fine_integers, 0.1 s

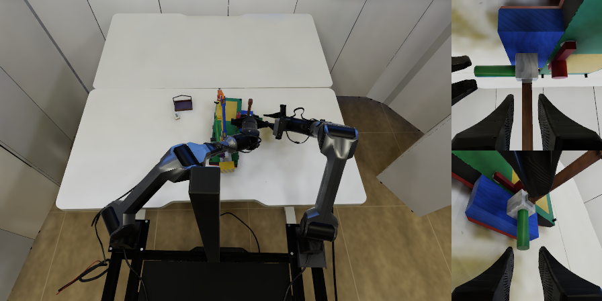R 486 -188 59, 48 78 -41, 69 -5 72, 24. L 468 -110 96, 84 -4 -53, 5 100 0, 23. Camera -198 -17 968, 50 0 -87, 3 -100 2
48590,-18769,5944,-14694,-21234,-16766,2433,46776,-10950,9587,556,21332,-249,2334

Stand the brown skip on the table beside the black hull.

47816,-19565,6231,-14496,-21283,-16718,2440,45803,-10865,10570,432,21240,-228,2316
